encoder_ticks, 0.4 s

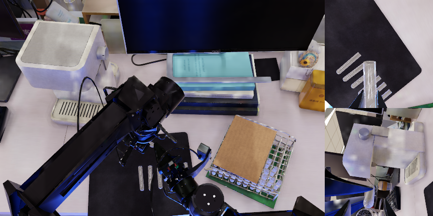R joints 51 107 38 73 18 79, 333 42 171, 83 56 5, 13 -10 -99, 31. L joints -38 117 121 -84 -18 -97, 360 83 180, 26 15 -95, 84 -52 15, 10. Camera 3 -1 866, 54 4 -84, 2 -100 -4
2629,3265,2483,2881,2255,2951,31,1614,3379,3421,1087,1844,945,10

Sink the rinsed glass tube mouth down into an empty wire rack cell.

2630,3273,2493,2880,2257,2952,32,1614,3379,3420,1087,1843,945,4
